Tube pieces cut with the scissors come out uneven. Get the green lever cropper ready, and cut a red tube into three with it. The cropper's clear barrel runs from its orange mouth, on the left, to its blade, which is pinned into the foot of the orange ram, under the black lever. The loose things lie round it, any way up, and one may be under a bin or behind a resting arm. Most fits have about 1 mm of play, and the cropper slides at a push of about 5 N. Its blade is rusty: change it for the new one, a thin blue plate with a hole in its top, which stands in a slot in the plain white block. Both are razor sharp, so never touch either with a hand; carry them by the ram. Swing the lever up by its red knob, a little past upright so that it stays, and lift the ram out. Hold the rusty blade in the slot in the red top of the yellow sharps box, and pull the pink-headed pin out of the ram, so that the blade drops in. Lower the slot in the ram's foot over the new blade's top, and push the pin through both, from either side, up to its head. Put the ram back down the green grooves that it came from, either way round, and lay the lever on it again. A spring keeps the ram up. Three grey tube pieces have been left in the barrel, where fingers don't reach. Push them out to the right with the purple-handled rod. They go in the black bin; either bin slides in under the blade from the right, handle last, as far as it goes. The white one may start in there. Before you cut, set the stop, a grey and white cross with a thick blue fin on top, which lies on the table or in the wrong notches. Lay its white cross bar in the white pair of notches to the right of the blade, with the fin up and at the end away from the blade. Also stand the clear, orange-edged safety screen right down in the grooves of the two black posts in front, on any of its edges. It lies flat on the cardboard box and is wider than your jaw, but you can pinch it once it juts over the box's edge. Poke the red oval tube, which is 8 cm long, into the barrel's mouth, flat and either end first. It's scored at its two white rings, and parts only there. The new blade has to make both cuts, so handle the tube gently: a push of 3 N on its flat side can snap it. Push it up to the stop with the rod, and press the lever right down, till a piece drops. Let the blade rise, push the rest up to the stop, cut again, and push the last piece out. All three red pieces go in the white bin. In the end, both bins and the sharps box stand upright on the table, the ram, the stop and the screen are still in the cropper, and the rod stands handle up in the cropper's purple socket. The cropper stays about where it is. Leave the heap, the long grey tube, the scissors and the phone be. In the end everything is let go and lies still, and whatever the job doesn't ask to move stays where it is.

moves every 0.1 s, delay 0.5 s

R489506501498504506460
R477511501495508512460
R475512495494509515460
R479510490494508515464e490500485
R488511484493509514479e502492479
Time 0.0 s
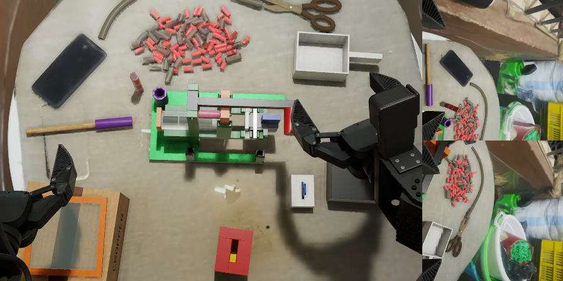C578 R542688314472556578594499534108e596676201 L435688293498555583600498504108e434680170

R493513479492508513489
R495511476492508513500
R498508477493507511500e504485472
R499505481494505509500e515484481
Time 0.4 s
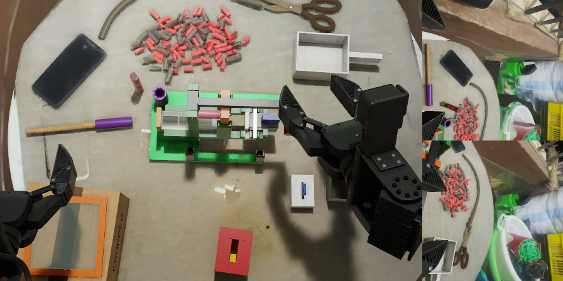C578 R535691313471556578596516524066e588679198 L435688293498555583600498504108e434680170

R500506484496503505500
R501504487497503504500
R500503489497503504500e515487492
R501501492498503504500e522487497
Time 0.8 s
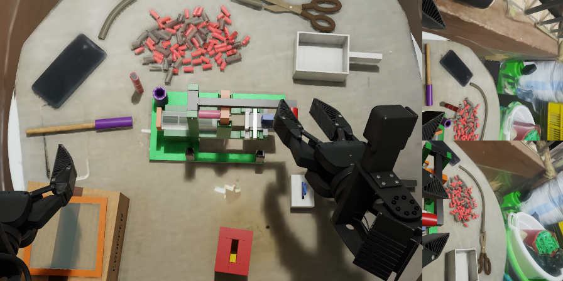C578 R532694304470558576592538508050e587674187 L435688293498555583600498504108e434680170

R500504491498501503500
R500504491497501503500
R500502492498501503500e514490498
R501500494499502502500e517489500
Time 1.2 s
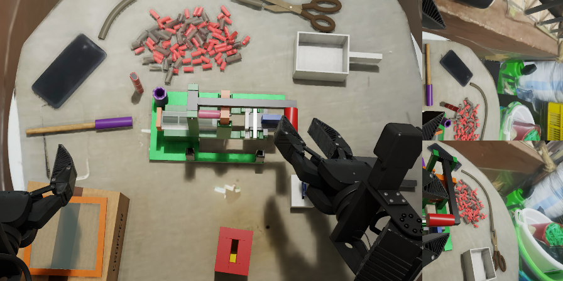C578 R532696300469559574590544502050e590670181 L435688293498555583600498504108e434680170

R499503494
R499501498
hold
hold
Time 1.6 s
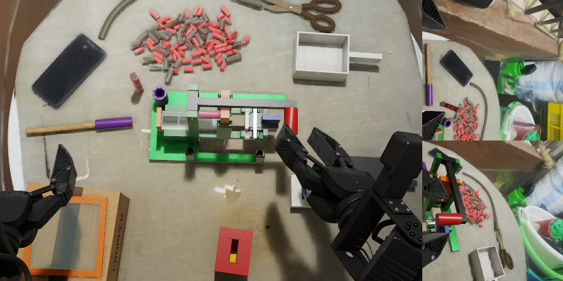C578 R532696297468559574587550498050e596666179 L435688293498555583600498504108e434680170

hold
R498505506500500500493
R495510512500500500493
R492513515500500501495
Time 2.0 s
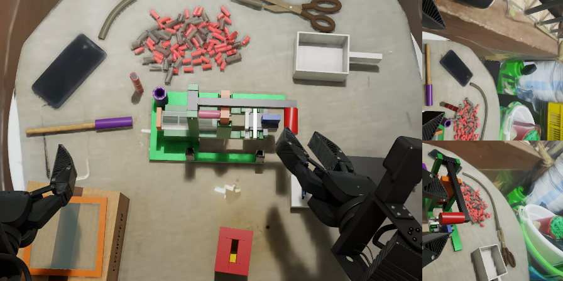C578 R532697295468560573587550497050e599664179 L435688293498555583600498504108e434680170

R492512515e501512520
R494509511e505507517
R496505507
R497502503500499500472
R499501501500499500472
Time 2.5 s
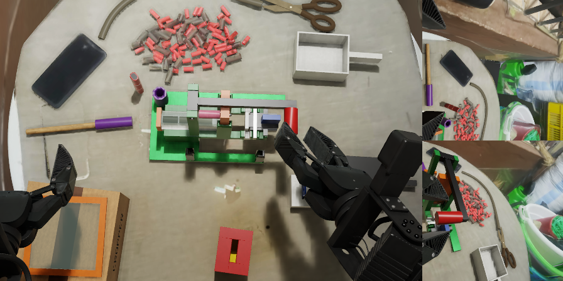C578 R531699298468560573587550497045e598666182 L435688293498555583600498504108e434680170

R499501500500500500480
R500501500500500500493
R500501499500500500495
R500501500500500500495
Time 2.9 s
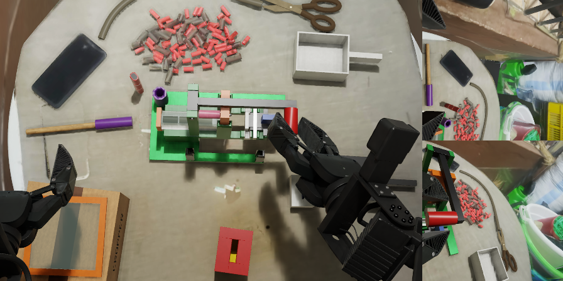C578 R529702302468560573586550497040e599669187 L435688293498555583600498504108e434680170

R500501500499500499495
R499487500500500504505
R498473500500500508500
R494465500501500511500
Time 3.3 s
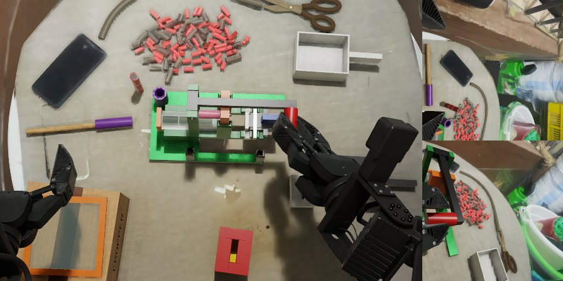C578 R529702302467560573586551497021e599669187 L435688293498555583600498504108e434680170

R491462501501500511500
R485461501501500513500
R481460502502500513500
R475462502502500514500
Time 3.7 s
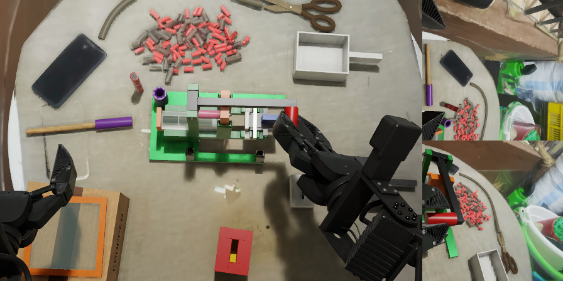C578 R529699302465559573584554497021e599669188 L435688293498555583600498504108e434680170

R470463503502500515500e489512513
R465468503501500515500e486514515
R462472502501500514500
R461479501501500514500
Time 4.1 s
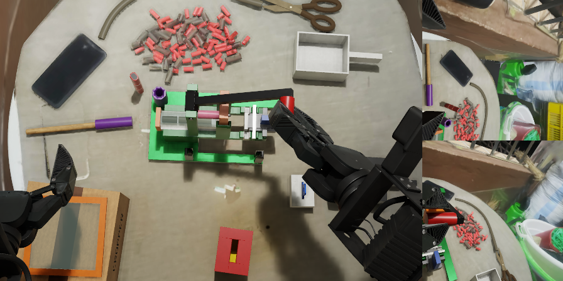C578 R524685302456552573574567497021e599670189 L435688293498555583600498504108e434680170

R463484501500500513500e482511510
R473491500500500509500e497506514
R475495500500499507500
R475497500500499507500
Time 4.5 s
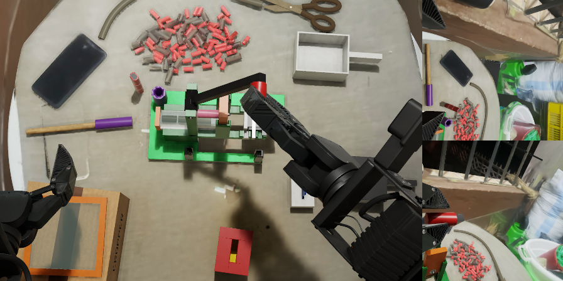C578 R512671303447541574559581498021e594674193 L435688293498555583600498504108e434680170

R476498500500499507500
R484499500500500505500e504502512
R487500500500500504500e511502516
R487501499500499503500
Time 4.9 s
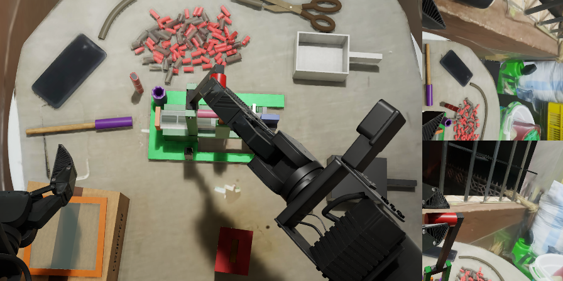C578 R498665304441531575544590498021e586679196 L435688293498555583600498504108e434680170

R488502500500499503500
R490502500
R492502500500500502500e506501511
R492502499e509501513
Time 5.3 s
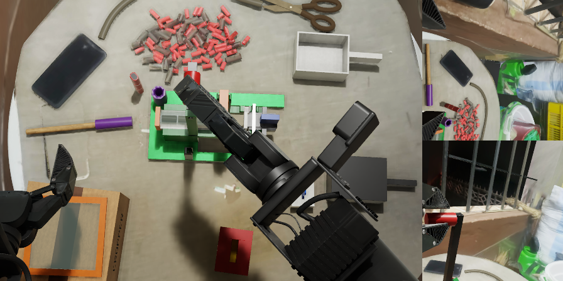C578 R492664304439526575537593498021e584680198 L435688293498555583600498504108e434680170

R492502499500499501500
R492502499500499502500
R495502499
R497501499500500500525e503500506
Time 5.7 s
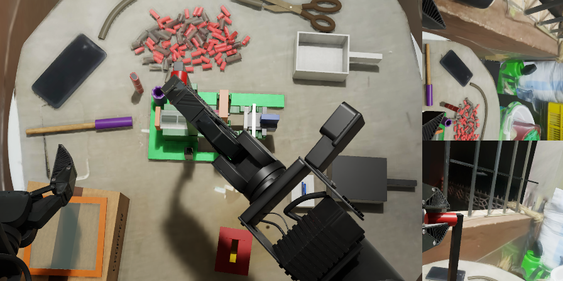C578 R488664304437523574532595499021e584681201 L435688293498555583600498504108e434680170

R498501499500500500525e504500506
R499500500500500500519
R500500500500500500507
hold
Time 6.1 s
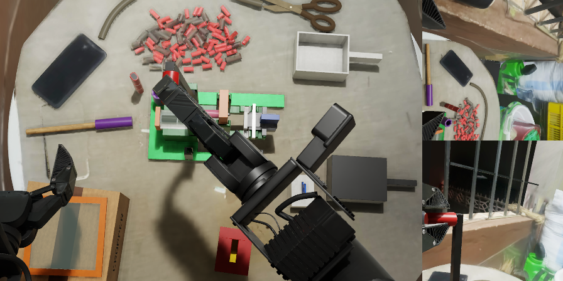C578 R485664304436521574531595499021e585681203 L435688293498555583600498504108e434680170

hold
hold
hold
hold
